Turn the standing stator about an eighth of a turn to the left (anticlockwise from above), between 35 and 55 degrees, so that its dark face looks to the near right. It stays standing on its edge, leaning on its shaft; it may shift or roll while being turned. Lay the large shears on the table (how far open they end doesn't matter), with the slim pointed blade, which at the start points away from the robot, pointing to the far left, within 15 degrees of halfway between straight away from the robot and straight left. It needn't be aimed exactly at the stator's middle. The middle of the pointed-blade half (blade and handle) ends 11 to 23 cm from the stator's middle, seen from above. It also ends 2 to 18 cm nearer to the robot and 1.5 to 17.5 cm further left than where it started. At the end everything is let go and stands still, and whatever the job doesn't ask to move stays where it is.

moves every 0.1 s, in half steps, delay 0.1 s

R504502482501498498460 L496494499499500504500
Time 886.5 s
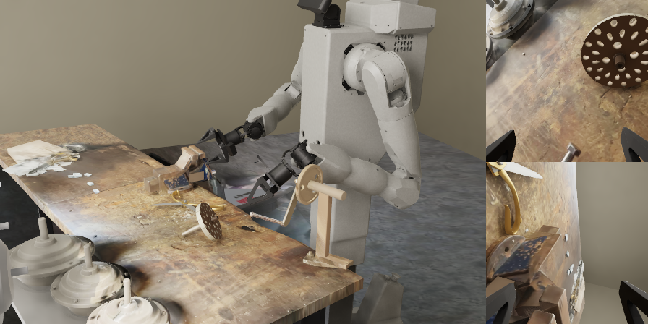C520 R460674756412536470466407489089e557651869 L504674645424561478504539592089e633686703

R514510462500496496460 L492484499499500508500
R515512442498496495467e511558448 L486476497497498514500
R513506430497496497488e517576432 L483470494496498518500
R522512417496496492500e516578423 L482468498498498518500
R516510440496496494500 L490480498498498510500
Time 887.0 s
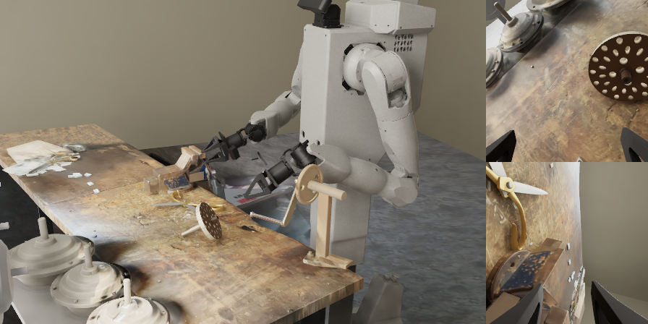C520 R465677742415540467462408487041e558660860 L501668644417551476499542591089e632685705

R509502446497496497500 L490478498498498510500
R512508438500496496500e515552435 L486470497496500516500e503500492
R513506424498496495500e523566415 L485464494496498518500e507502488
R521508431496496494500e536560420 L491476497496500511500
R524514428496496492500 L493476495496500511500
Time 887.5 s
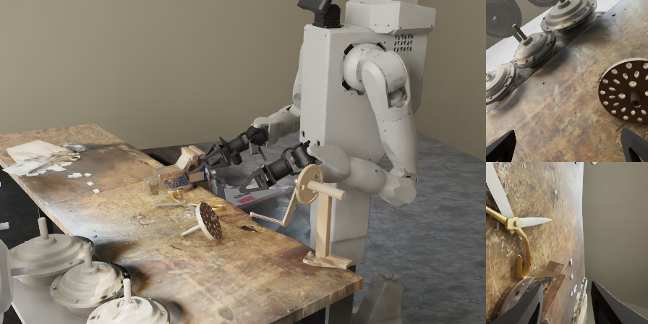C520 R467677730416541465461409486041e560672845 L498663643412541474495545589089e632685705

R523514425496496492500 L490468498496500516500
R520514422498494493500e522546417 L488464498496498518500e511500481
R508500443e537542424 L492474499498498512500e516502468
R515504435498496495500e536540420 L496478499496500511500
R527516422497494490500 L495472496495498513500
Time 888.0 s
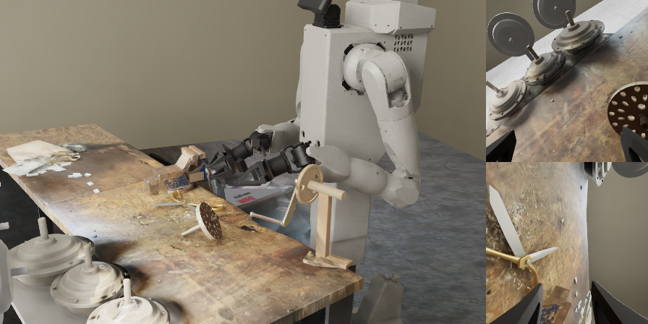C520 R470680715419545463458411485041e565681829 L495656642408528473489548587089e633686701

R526518418497494490500 L492468499496498516500e507500486
R517508438498494495500e522522434 L496478500498500512500e514500473
R511498442497496497500e526522429 L498484499497502508500
R517506432498496495500 L501488496498500506500
R530516417499494491500 L499488497498498506500
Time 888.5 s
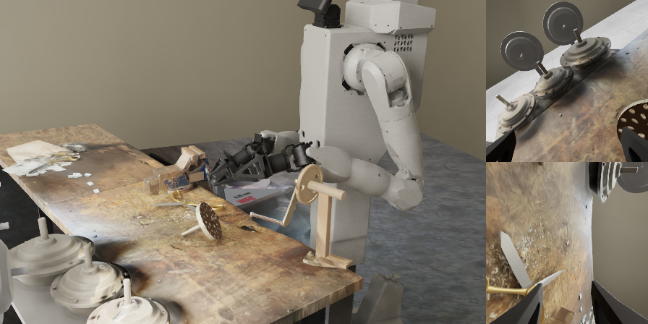C520 R475683700423549459454413483041e570686813 L494651642406519473485548586089e635686697

R524514436498494493500e518514439 L499490502e509500482
R511500440497496497500e520512433 L500496500e511500476
R514502433498496495500
R523510419498494493500
R522510434498494493500
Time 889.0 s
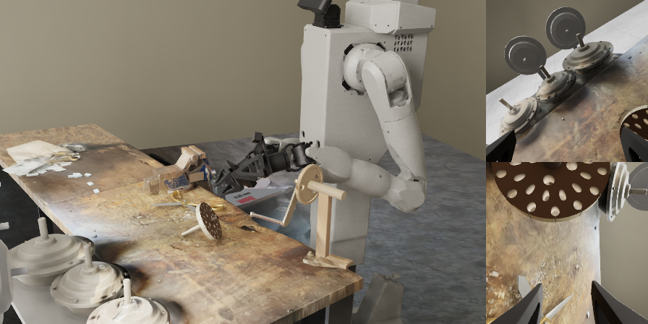C520 R479687686427552457451415481041e572688801 L494650642405518473485548586089e636686695

R505496468e489502479 Le505500493
R509500465e498502471 Le506500489
R506502472e483500487 Le505500491
R512506462500496496500
R511500470499494497500e481500489 Le504500495
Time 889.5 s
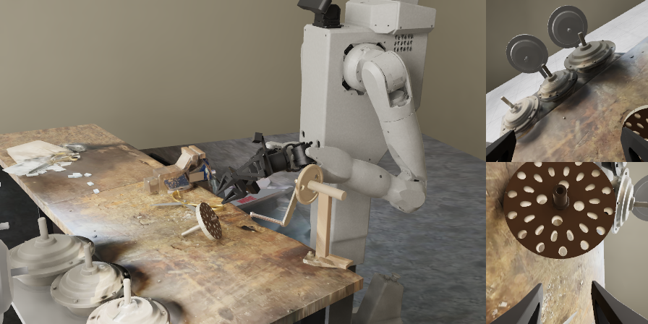C520 R481688678428553456450416481041e570689795 L494650641406518472484548586089e636686694

R507498469499496497500e496500475
R509502476e488500487 Le504500495
R512502468
R510500467
R508500477e490500488 Le504500495
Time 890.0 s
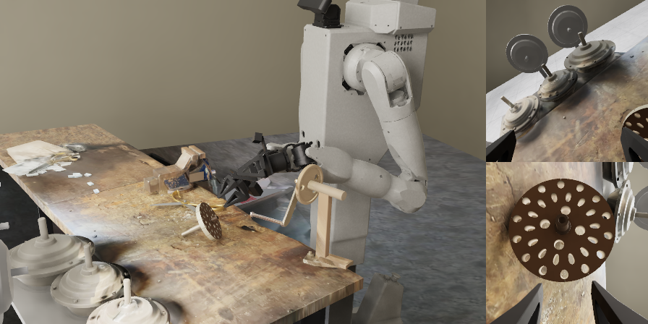C520 R482688673429554455449416481041e567689792 L494650641406518472484548586089e636686694

R507502481499498497500
R508500477
R508500477e508500477
R506500483e493500491 Le503500497
R511500481499496497500
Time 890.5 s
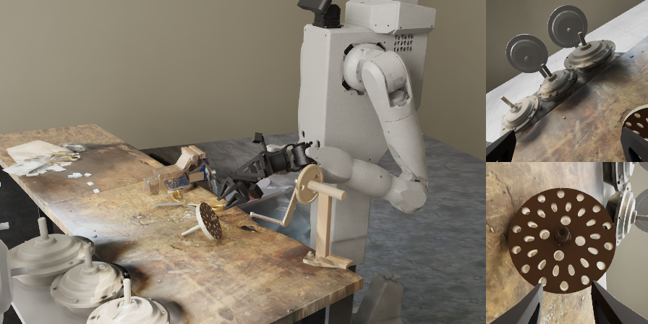C520 R483688669429554454448416481041e566689789 L494650641406518472483548586089e637686693

R509502480
R505502487e491500495 Le503500497
R507502486e507500486
R506500483501498498500
R510502484
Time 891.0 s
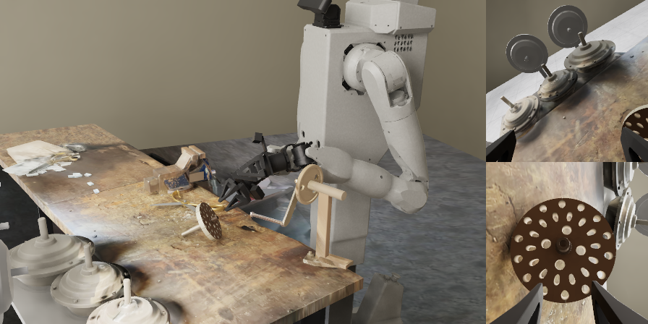C520 R483688667430555454448417480041e565689788 L494650641406518472484548586089e637686692

R509500488
R507502492
R507502492
R507502494
R504500495
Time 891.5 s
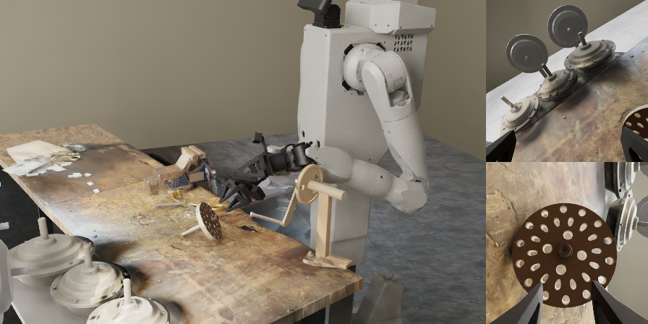C520 R484688667430555454448417480041e565689786 L494650641406518472484548586089e637686692

R503500497
hold
R495506490498500499495
R489514483498500499495
R481526470
R471528462e507498452
R469522467500502500495e509498452
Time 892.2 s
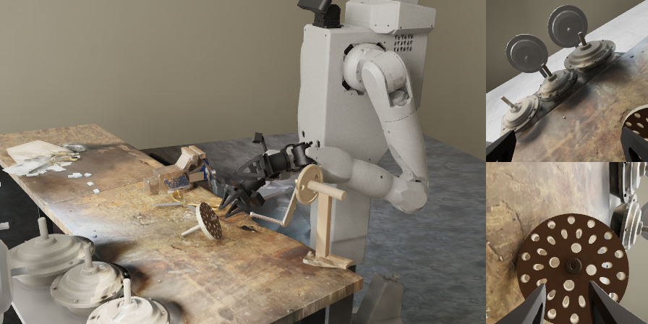C520 R480695661431556453447418479036e566689782 L494650641406518472484548586089e637686692

R478516473500502500495
R485510484
R489506490
R493502495500500500468
R496500499500500500468
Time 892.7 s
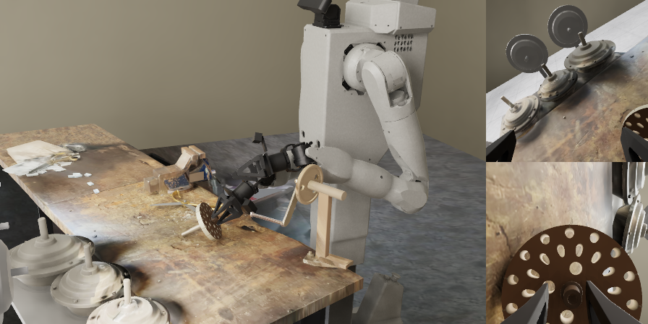C520 R477696658430554454448417480016e566688777 L494650641406518472484548586089e637686692

R500500500501500498483
R502504501501500498487
R502504501501500498487
R502504501501500498487
R502496501
R502488501
R502474501
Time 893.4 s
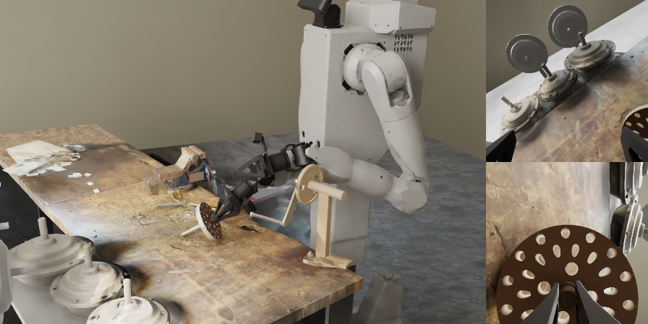C520 R477696658431556454448418479014e565688777 L494650641406518472484548586089e637686692

R500464500
R497458501
R492456497494502504490
R491460495493502506490
R491464495495502507490
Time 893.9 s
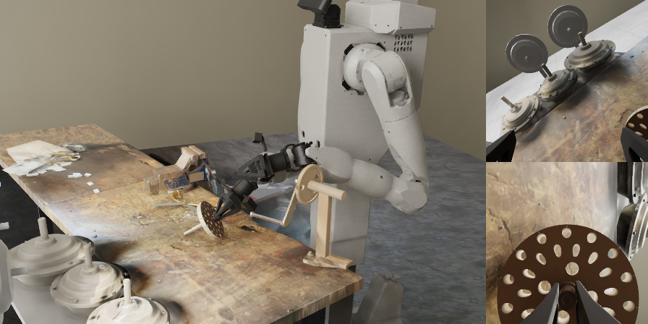C520 R478695659433560456444420477014e564688776 L494650641406518472484548586089e637686692

R491464495495502509490
R491464495493500508490
R489464494493500508490
R489464494493502508490
R491468495495502509490
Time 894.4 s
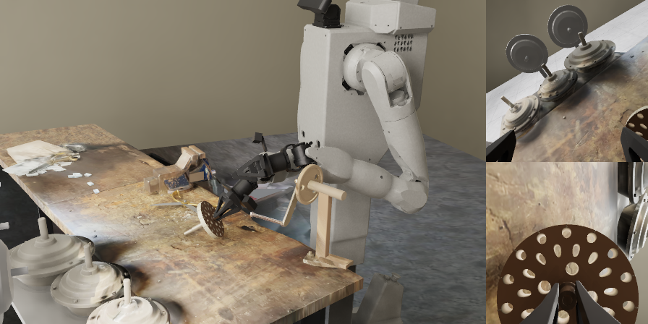C520 R478695659433560456444421477014e564688777 L494650641406518472484548586089e637686692

R491470495495500507490
R491474495495500507490
R491476495497500508490
R491478495497500508490
R491480497497500508490
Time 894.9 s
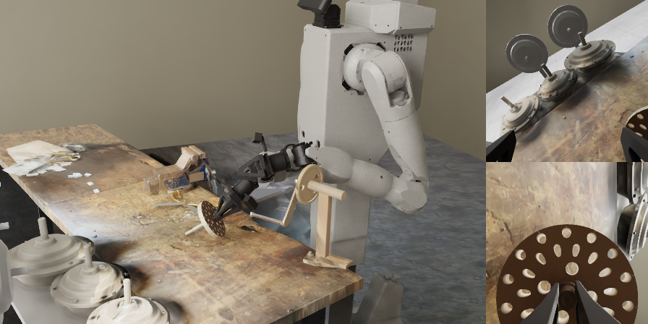C520 R479694659433560455444420478014e564688776 L494650641406518472484548586089e637686692

R492484497498500506490
R494488500
R494494500
R496498500
hold
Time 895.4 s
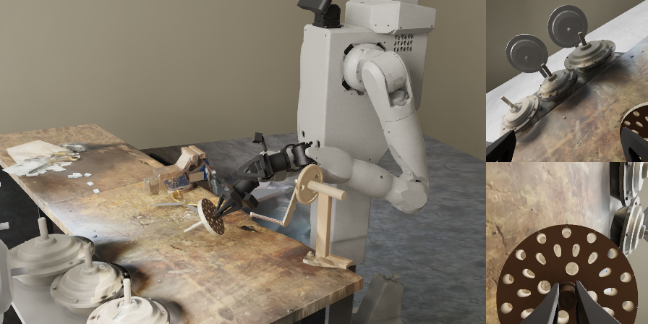C520 R478692658432558454446419478014e563688777 L494650641406518472484548586089e637686692

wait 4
R501500503500492500490
R501502503500486500490
R500502506500472500490
R494500511500464500490
R493498514502462501490
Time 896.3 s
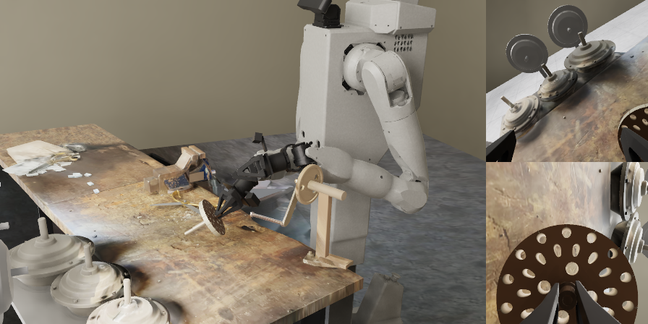C520 R480692657443558442450419469014e560688782 L494650641406518472484548586089e637686692

R489498517501462503490
R493498514499460502490
R496498511500460500490
R495500513501462498490
R495498513499460497490
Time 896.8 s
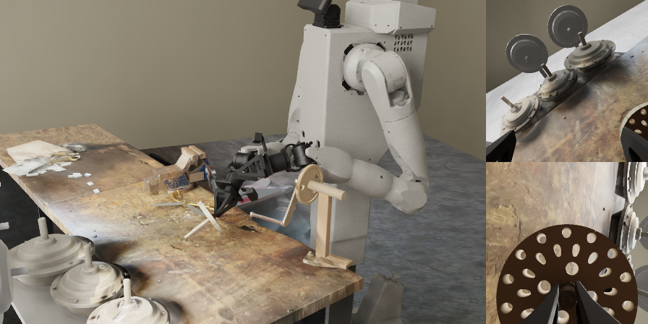C520 R479692660465557426465419454014e548686793 L494650641406518472484548586089e637686692

R493502514499464497490
R491506514499468497490
R492516510500480496490
R493522506500492494490
R499518504498498493490
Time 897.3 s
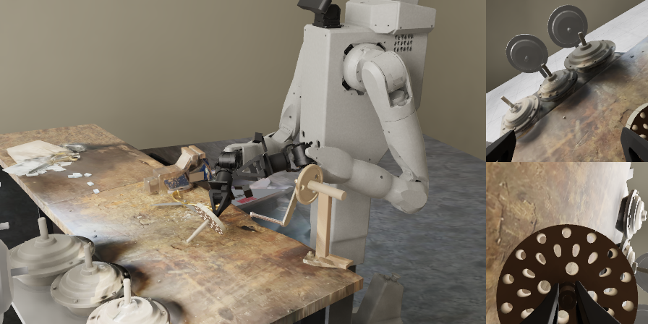C520 R477695662481558421477419446014e540684798 L494650641406518472484548586089e637686692

R506516502498498493490
R506518502498498493490
R505522504498500493490
R504526506499500491490
R506524507501500492490e496498511
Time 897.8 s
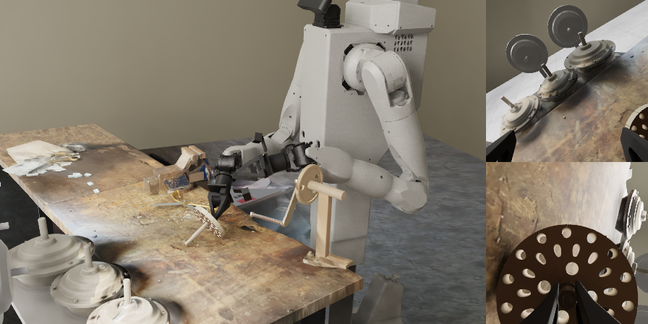C520 R477696661481556419479417448014e539684799 L494650641406518472484548586089e637686692

R508530507502500490490e498498512
R507534511503500491490
R506534513503500491490
R508534514505498491532
R508534514506498489532
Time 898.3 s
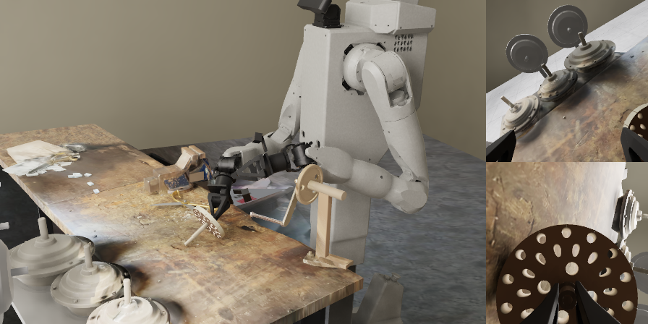C520 R477695660481553417480415451019e539683799 L494650641406518472484548586089e637686692

R509538516509500488525
R509552522514500486506
R511558523516500487500
R509552521514500490500
R508536514508500495500
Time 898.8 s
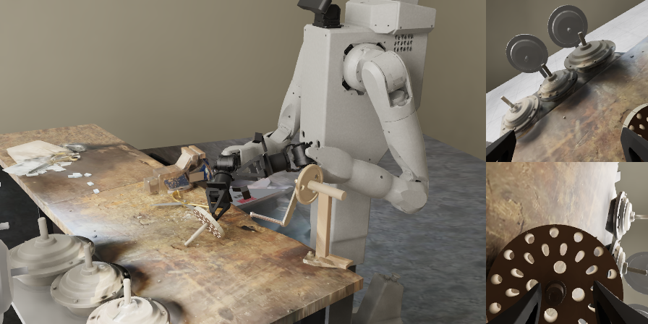C520 R476695660482553417478416451044e538683799 L494650641406518472484548586089e637686692

R505522508504500495500
R504514506
R504512506
R503506503
hold
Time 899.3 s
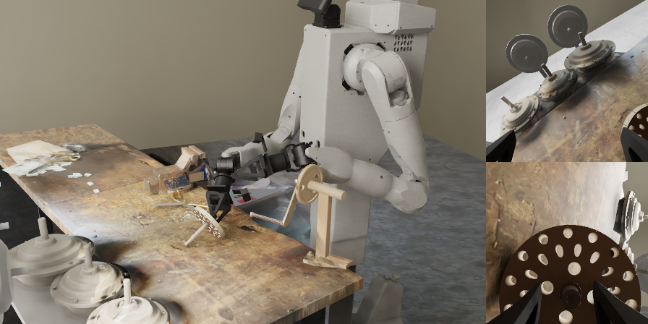C520 R477697660483554418477417450044e539683800 L494650641406518472484548586089e637686692

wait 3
R502492507
R503484516
R504474536504500501500
R500464551508502501500
R489468564519502501496
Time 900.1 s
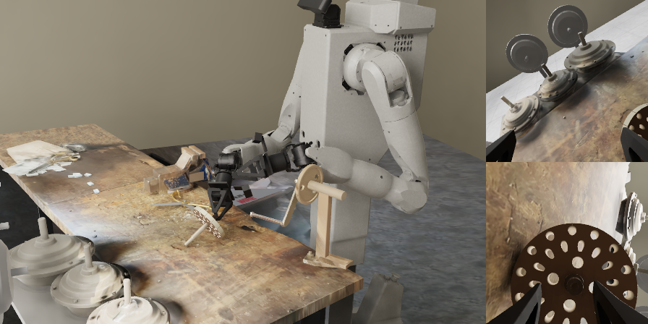C520 R478693667484558420476419446044e537682804 L494650641406518472484548586089e637686692

R481476568526502499500
R473480567532502499500
R465478566536504501500
R459474564535504502500
R464474562533502502500
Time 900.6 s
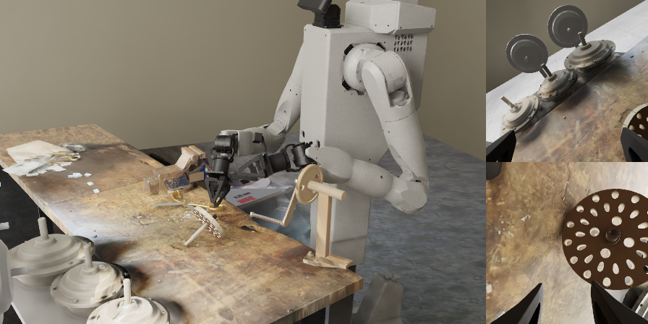C520 R474692685485580442473441424041e530678810 L494650641406518472484548586089e637686692

R466486564534502500500
R465494566536502501500
R466504564536502501500e442462519
R466512562536502501500e439458522
R471506543523502502500
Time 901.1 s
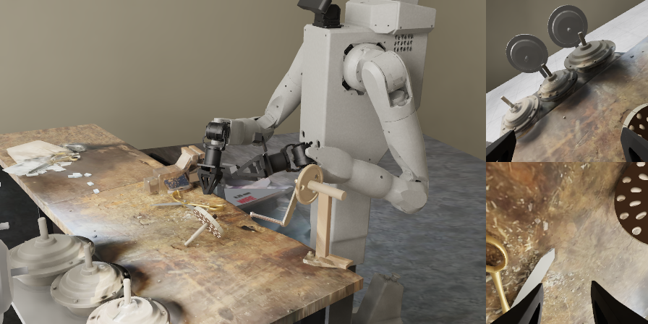C520 R468693703486596474471471409041e518671813 L494650641406518472484548586089e637686692

R470504540521504501500
R475510544523504500500
R477508539521502501500e453460519
R478506530516502502500e447452523
R470498534516502502500
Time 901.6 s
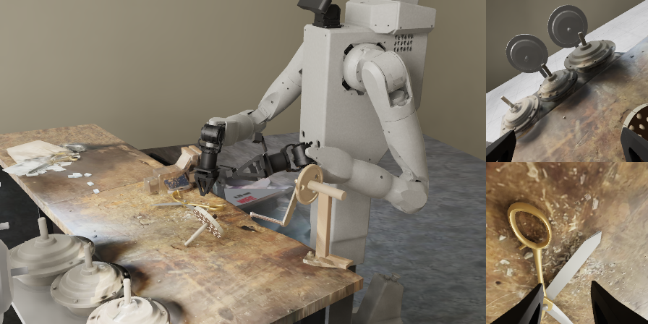C520 R466698712488599492470488405041e509664816 L494650641406518472484548586089e637686692

R468494529514504503500
R480498518510502502500e466466511
R489500513508500501500e463460514
R484494513508500503500
R476490513505502504500
